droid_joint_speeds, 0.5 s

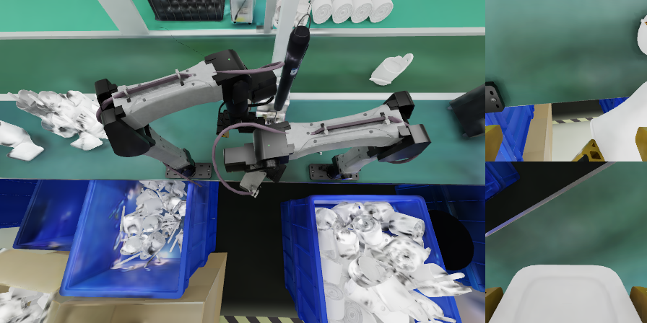R joints 96 101 89 -80 7 -56, -12 7 150, 13 -2 -99, 47 88 4, 88. L joints -65 86 82 -86 7 -61, 88 74 193, -10 -6 -99, -7 -100 7, 94. Camera -154 53 692, 28 3 -96, 2 -100 -3

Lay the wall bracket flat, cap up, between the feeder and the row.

[0.02, 0.24, 0.13, 0.14, -0.05, -0.29, 0.25, -0.19, 0.14, -0.01, -0.06, 0.05, -0.08, 0.00]
